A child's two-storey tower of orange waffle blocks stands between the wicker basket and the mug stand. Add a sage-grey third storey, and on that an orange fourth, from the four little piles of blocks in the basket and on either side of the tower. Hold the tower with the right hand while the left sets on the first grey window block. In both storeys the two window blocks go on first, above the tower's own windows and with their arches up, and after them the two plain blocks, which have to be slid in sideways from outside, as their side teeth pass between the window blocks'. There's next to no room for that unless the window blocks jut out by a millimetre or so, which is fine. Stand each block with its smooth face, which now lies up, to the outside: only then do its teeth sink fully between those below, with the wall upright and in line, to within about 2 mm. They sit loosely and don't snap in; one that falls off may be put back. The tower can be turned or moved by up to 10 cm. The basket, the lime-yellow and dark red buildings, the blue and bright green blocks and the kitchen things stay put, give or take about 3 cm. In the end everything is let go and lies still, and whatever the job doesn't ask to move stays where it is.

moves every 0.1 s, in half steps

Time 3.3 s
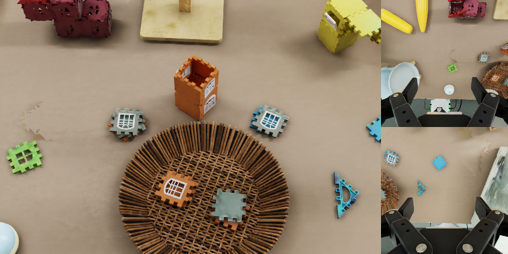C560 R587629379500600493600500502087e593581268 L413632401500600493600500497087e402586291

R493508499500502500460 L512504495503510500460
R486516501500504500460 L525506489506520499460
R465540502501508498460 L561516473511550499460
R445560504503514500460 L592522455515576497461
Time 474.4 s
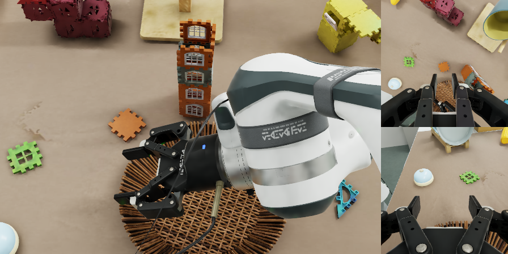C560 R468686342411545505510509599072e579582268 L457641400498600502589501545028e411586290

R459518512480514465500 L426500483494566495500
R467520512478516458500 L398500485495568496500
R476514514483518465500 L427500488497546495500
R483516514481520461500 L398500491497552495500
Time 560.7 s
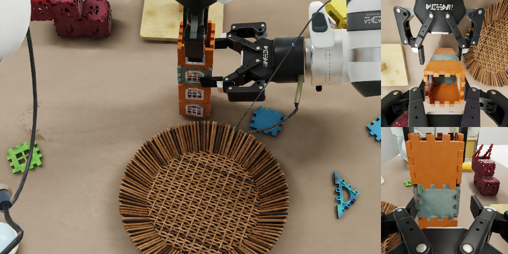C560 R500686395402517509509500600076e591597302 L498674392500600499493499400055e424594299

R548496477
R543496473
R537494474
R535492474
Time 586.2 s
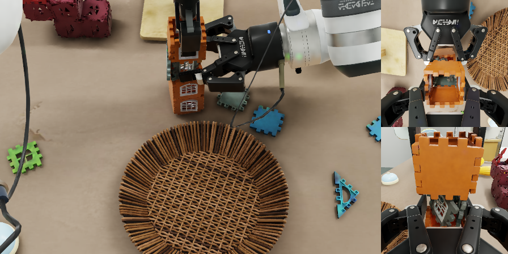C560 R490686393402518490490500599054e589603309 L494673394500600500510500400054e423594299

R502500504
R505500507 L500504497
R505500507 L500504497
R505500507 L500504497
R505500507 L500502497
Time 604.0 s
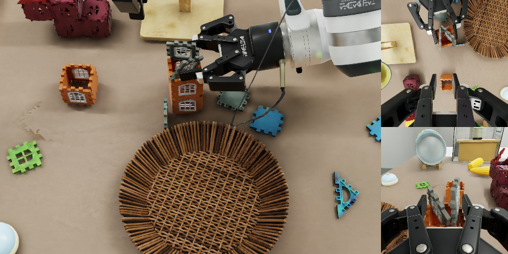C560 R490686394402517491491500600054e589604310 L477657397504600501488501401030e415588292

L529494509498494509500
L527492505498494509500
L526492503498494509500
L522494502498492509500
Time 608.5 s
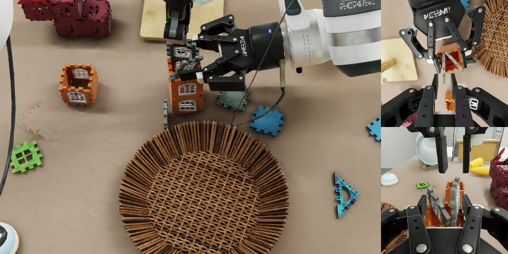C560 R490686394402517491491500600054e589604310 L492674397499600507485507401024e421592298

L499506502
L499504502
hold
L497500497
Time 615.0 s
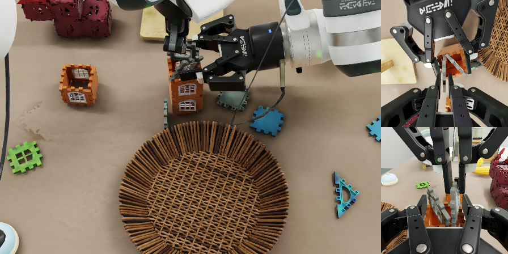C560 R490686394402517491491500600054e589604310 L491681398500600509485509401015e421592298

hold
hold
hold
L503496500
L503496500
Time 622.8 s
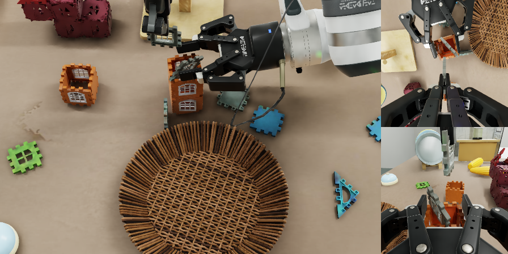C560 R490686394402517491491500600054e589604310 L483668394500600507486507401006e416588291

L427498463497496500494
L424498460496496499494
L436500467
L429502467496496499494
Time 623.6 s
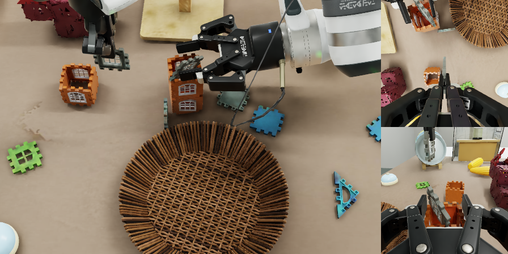C560 R490686394402517491491500600054e589604310 L464669384499600501489501401006e409582279

L444552474498496499494
L456572481
L475588492
L489596501
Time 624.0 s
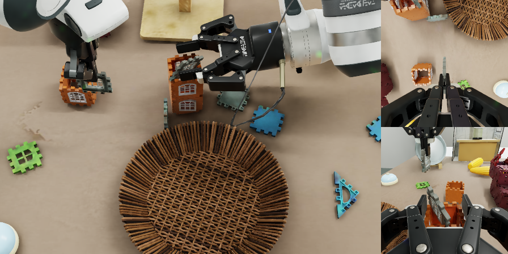C560 R490686394402517491491500600054e589604310 L457679379499600498490498400006e408581276

L496578507
L500576513
L503574518
L503564521
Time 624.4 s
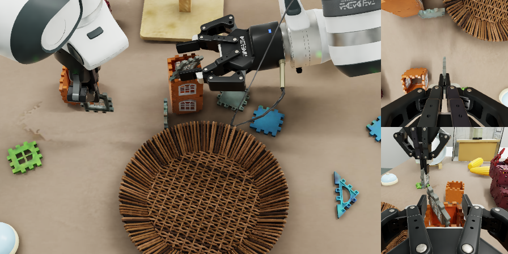C560 R490686394402517491491500600054e589604310 L456690378500600498490498400006e408582278

L503560521
L502552523
L502546523
L502536523
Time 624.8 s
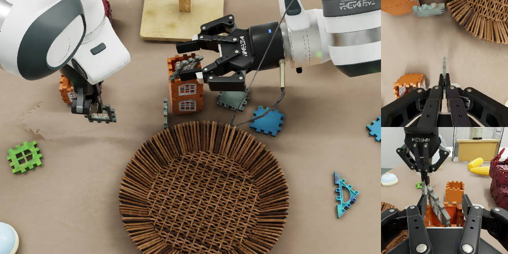C560 R490686394402517491491500600054e589604310 L457698378500600498490498400006e409583281

L501532524
L501526524
L501526524
L499526523
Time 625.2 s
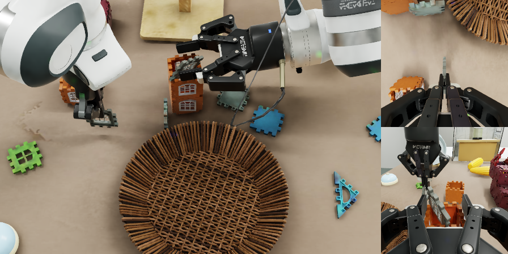C560 R490686394402517491491500600054e589604310 L457701378501600498490498400006e409583282

L499520523
L499520523
L501518524
L499514526
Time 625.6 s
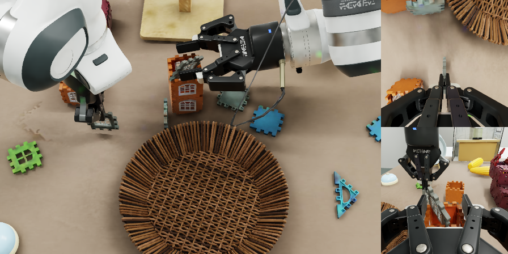C560 R490686394402517491491500600054e589604310 L457703377501600498490498401006e410583283

L499512526
L499508523
L499506523
L499506523
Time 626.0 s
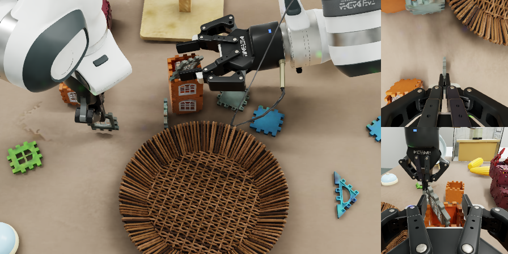C560 R490686394402517491491500600054e589604310 L457704378501600498490498401006e410584284

L499506523
L499506520
L501506514
L502502510
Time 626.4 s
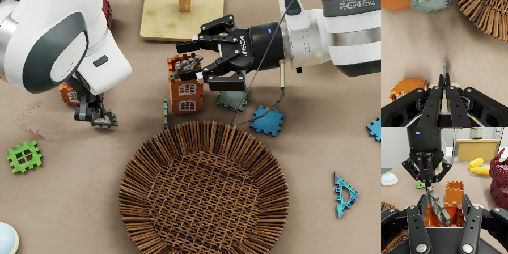C560 R490686394402517491491500600054e589604310 L456705380500600500490500401006e410584284

L503500505
L505496504
L503496503
L503498500
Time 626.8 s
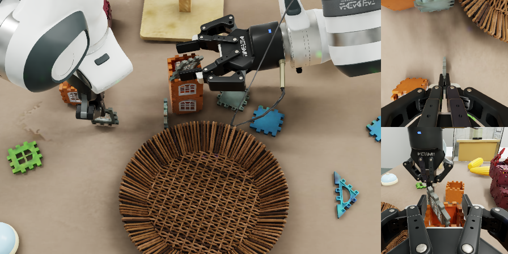C560 R490686394402517491491500600054e589604310 L457704381500600501491501400006e410584285

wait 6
L501502498
hold
L498504499
L498504499
L500504500
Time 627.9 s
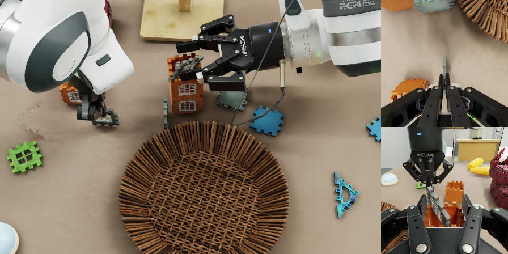C560 R490686394402517491491500600054e589604310 L457705380500600501490501400006e410584285

L500504500
hold
L500504500
hold
L499504502
hold
L499504502
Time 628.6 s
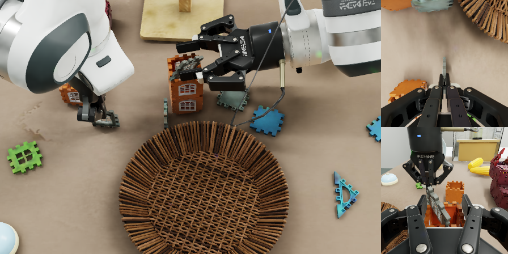C560 R490686394402517491491500600054e589604310 L457706380500600500490500400006e410584286

L499504502
L500504503
L500504503
L500506503
L500506503
L500506503
L500508503
L500508503
L500508503
L500508503
L500508503
L500500500
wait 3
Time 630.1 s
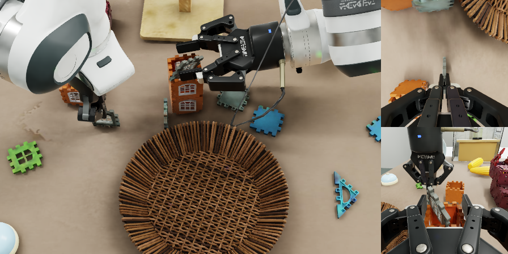C560 R490686394402517491491500600054e589604310 L457706380500600500490500400006e410585286

L500500500500500500514
L500500500500500500506
L500500500500500500506
L498498499500500500495
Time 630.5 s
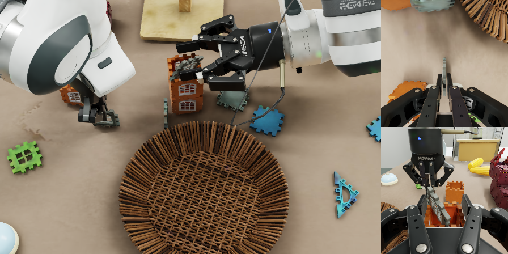C560 R490686394402517491491500600054e589604310 L457707380500600500490500400011e410585286

L498492499
L498490499
L498488499
L498488499
L498490499
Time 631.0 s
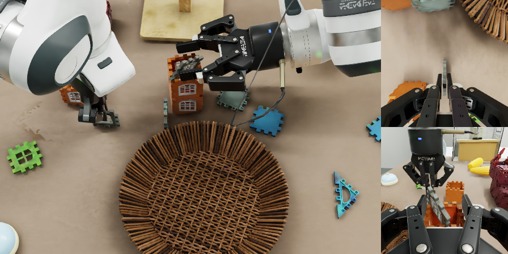C560 R490686394402517491491500600054e589604310 L457707381500600500491500400011e410585286

L498492499
L497496497
L498498496499500502512
L498500496499500502512
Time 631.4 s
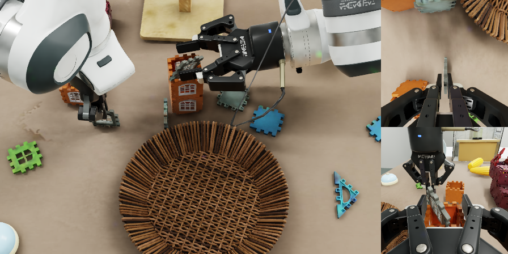C560 R490686394402517491491500600054e589604310 L457706381500600501490501400023e410585286

L497502495499500502511
L497502495
L497502495
L498502496
L498500496
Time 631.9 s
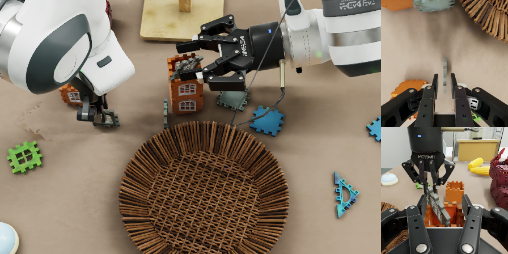C560 R490686394402517491491500600054e589604310 L457706381500600501491501400024e410584286

hold
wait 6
L501496498
L500492500
L500480500
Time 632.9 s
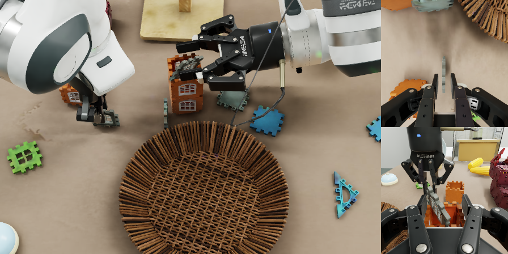C560 R490686394402517491491500600054e589604310 L457705380499600501490501400024e410584285

L500470500
L502452501
L503440503
L506422505
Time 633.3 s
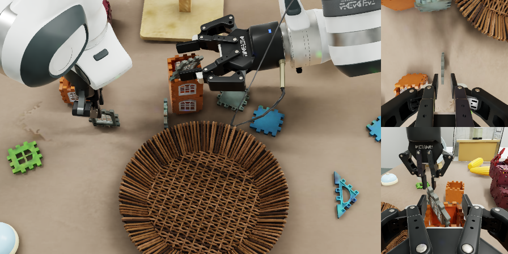C560 R490686394402517491491500600054e589604310 L456699380498600501491501400024e409583282

L509410505
L512398505
L516390506498498496500
L538390511498488499495
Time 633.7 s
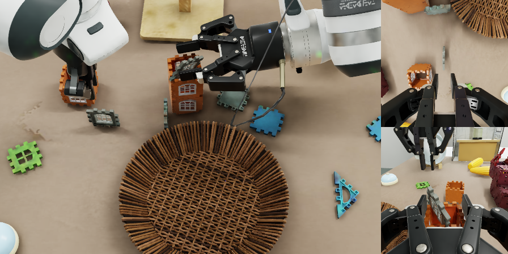C560 R490686394402517491491500600054e589604310 L455684380497600502492502400023e408582277

L557392519497480503495
L592410530498464509495
L616430542498452514500
L634462557500442518500
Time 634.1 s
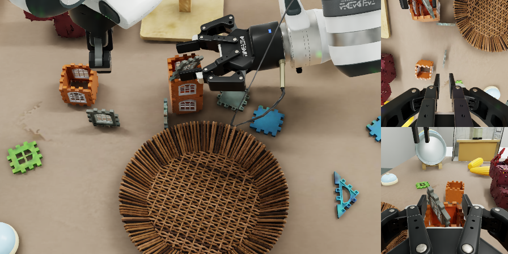C560 R490686394402517491491500600054e589604310 L465668380491600502510503401018e411583278

L647490568499436520500
L652512577498434522500
L654522581496434520500
L645526579497442516500
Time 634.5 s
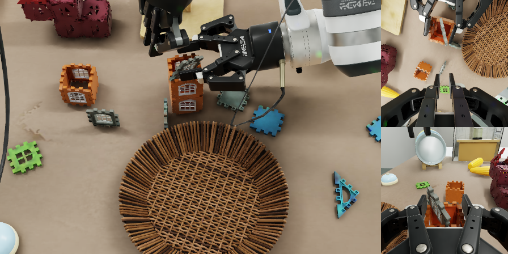C560 R490686394402517491491500600054e589604310 L484665385478598499541508409018e422591294

L636526577497452513500
L605534567498468506500
L579538558497480500500
L545548546497488497500
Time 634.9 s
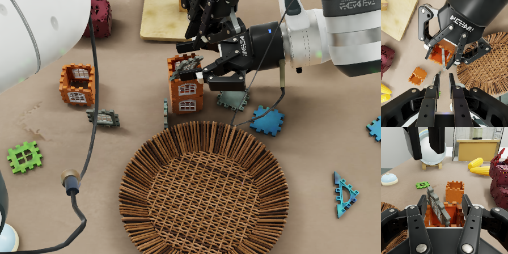C560 R490686394402517491491500600054e589604310 L498669391473596495555511417018e435605307

L520556532497494497500
L506558524
L502558517
L503552515
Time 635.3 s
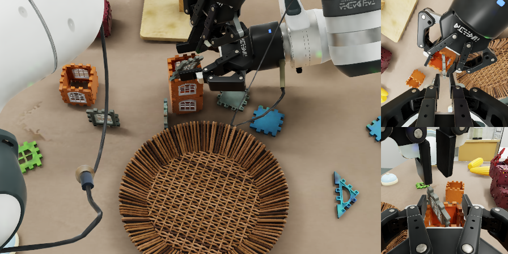C560 R490686394402517491491500600054e589604310 L498674392472596494557511418018e437609310

L503550515499502494500
L503542515501502493500
L503534515501502493500
L504526514501502493500
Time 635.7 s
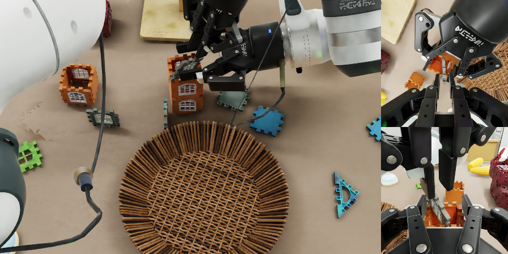C560 R490686394402517491491500600054e589604310 L498677392472596494557511418018e437609310

L503520513499502494500
L504518511499502494500
L504518511499502494500
L502516510499502494500
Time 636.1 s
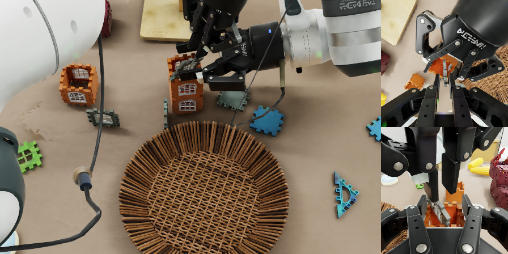C560 R490686394402517491491500600054e589604310 L498678393473596494557511419018e437609310

L503514505
L504508501
L505502497
L505498497
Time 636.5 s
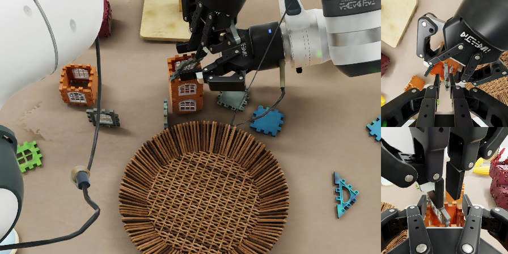C560 R490686394402517491491500600054e589604310 L498680394474596494557511419018e436609310

L503498497
hold
hold
hold
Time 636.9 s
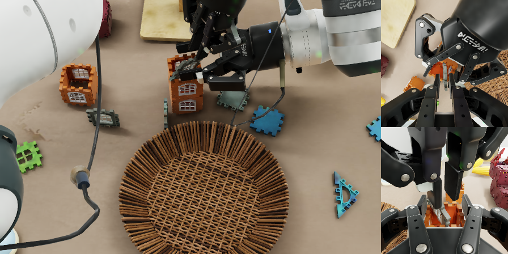C560 R490686394402517491491500600054e589604310 L498680394475597494556510418018e436609310

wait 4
L500502500
L498504499
L498508499
L498510499
L498510499
L498510499
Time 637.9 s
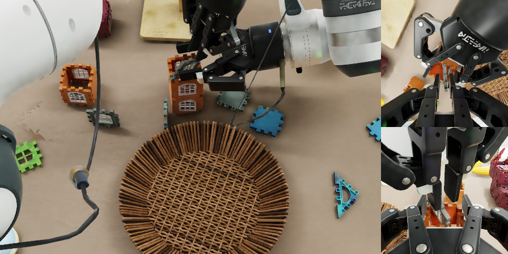C560 R490686394402517491491500600054e589604310 L498681394475597494556509418018e436609310

L497510500
L497510500
L497508500
L498508499
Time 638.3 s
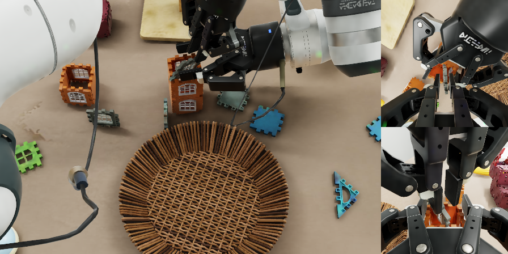C560 R490686394402517491491500600054e589604310 L498682394475597494556509418018e436609310

L497508497
L497508497
L497508497
L497508497
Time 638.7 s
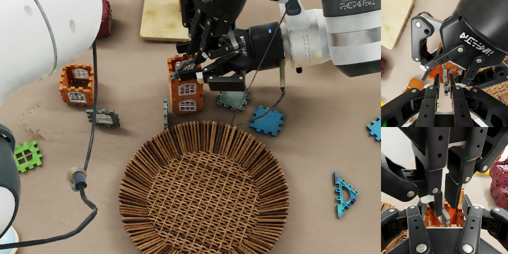C560 R490686394402517491491500600054e589604310 L498683394475596494556509418018e435609310

L497506497
L498504499
hold
hold
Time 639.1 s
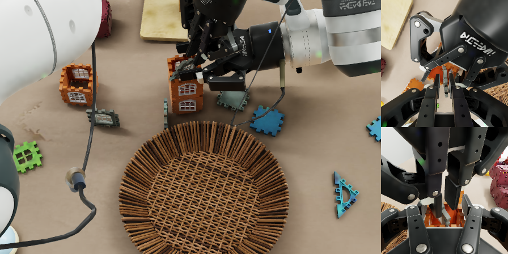C560 R490686394402517491491500600054e589604310 L498684394475596494556509418018e435608310

hold
L498502499
hold
L498504499
L498504499
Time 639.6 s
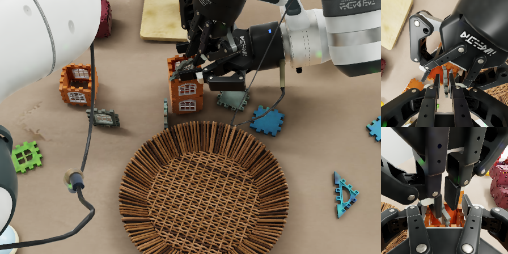C560 R490686394402517491491500600054e589604310 L497684394475597494556509418018e435608310

L498506499
L498506499
L500506497
L500506497
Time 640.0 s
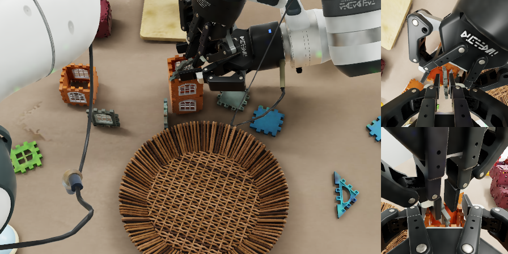C560 R490686394402517491491500600054e589604310 L497685394475597494556509417018e435608310

L500506497
L498506499
hold
hold
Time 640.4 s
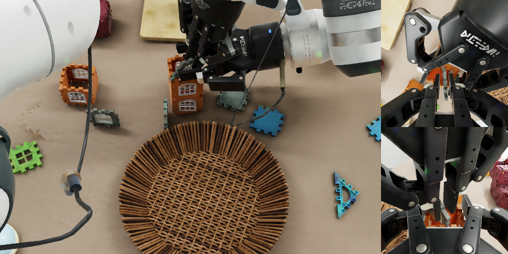C560 R490686394402517491491500600054e589604310 L497686393475597494556509417018e435608310

hold
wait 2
L503500500500498500493
L503500500500498500493
L503500500500498500494
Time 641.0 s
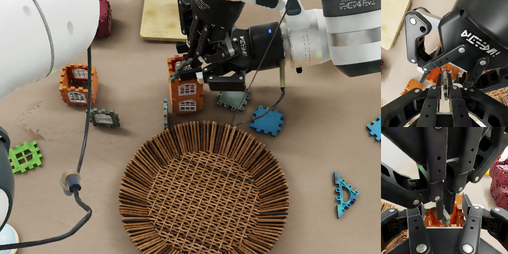C560 R490686394402517491491500600054e589604310 L497686393475597494556509418012e434607310

hold
hold
hold
hold
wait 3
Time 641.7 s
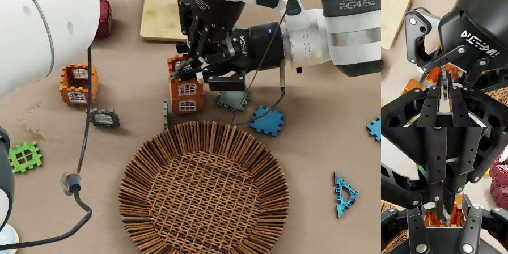C560 R490686394402517491491500600054e589604310 L497686393475597494556509418012e434607310

L502500501500500500488
L502500501500500500488
L502500501500500500489
L500500500500500500494
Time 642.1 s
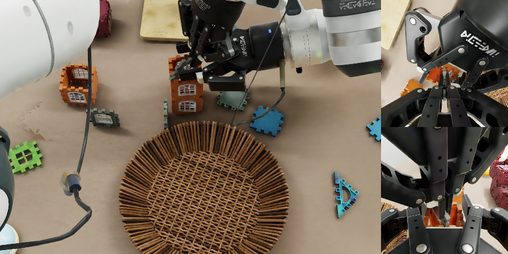C560 R490686394402517491491500600054e589604310 L497686393475597494556509418006e434607310

L499500502500500500494
L500500500500500500494
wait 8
L500500503
L500498503
L500498503
L499496502
hold
L499496502
L499494502
L499492502
L498492499
L498492499
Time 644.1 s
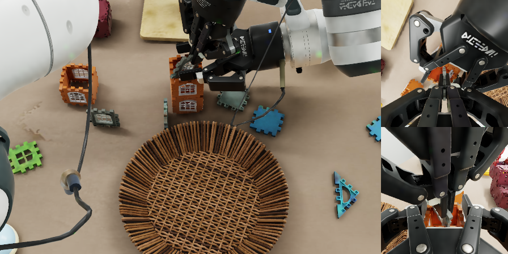C560 R490686394402517491491500600054e589604310 L497685394475597494557510418006e434607310

L497492497
L497490497
L497492497
L495494496
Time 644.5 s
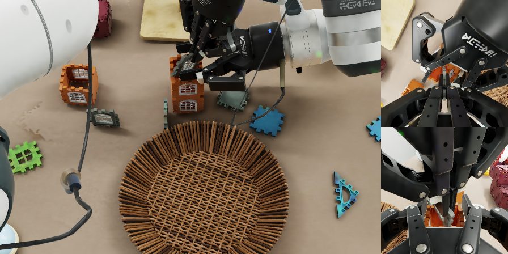C560 R490686394402517491491500600054e589604310 L498684394476597495557510418006e434607310

L495496496
L495496493
L495496493
L497498495
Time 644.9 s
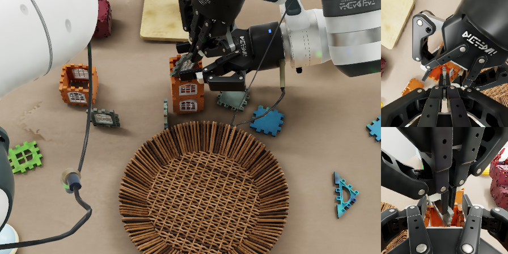C560 R490686394402517491491500600054e589604310 L497684394475597494557510418006e434607310

hold
hold
hold
hold
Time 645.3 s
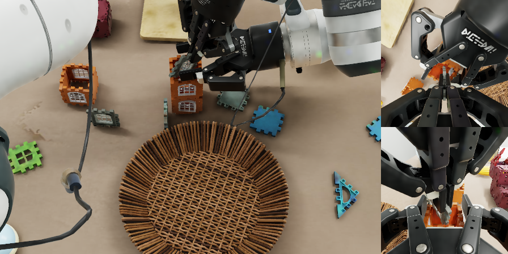C560 R490686394402517491491500600054e589604310 L497683393475597494557509418006e435608310

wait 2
L500498503
L500496503
L499490504
L499484504
L501474506
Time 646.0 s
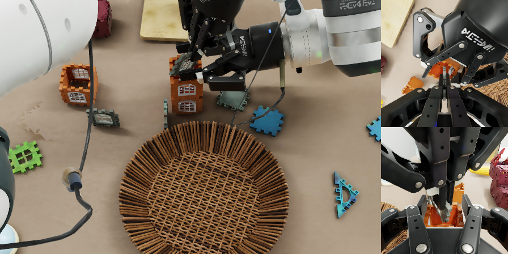C560 R490686394402517491491500600054e589604310 L497682393475597494557509418006e435608310

L501468506
L501460508
L501456508
L501452511
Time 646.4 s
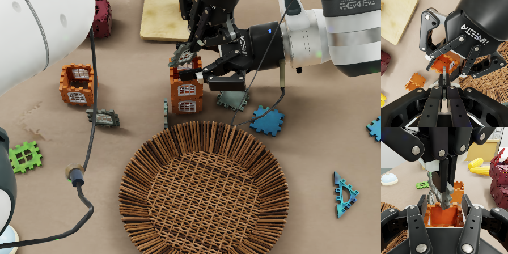C560 R490686394402517491491500600054e589604310 L497676394475597493557509418006e435608310

L501452511
L495458509503496497494
L489466507504490495494
L479476501509472489494
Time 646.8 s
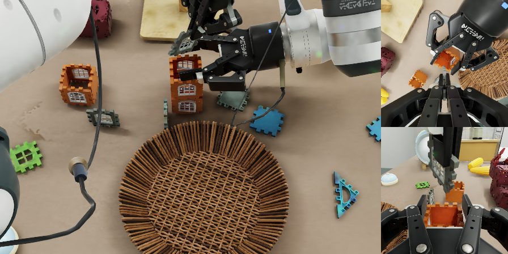C560 R490686394402517491491500600054e589604310 L497670395476597494559509420006e435607309

L465480495516454484494
L454484490522434477494
L444486482527422473494
L436490473529416472494
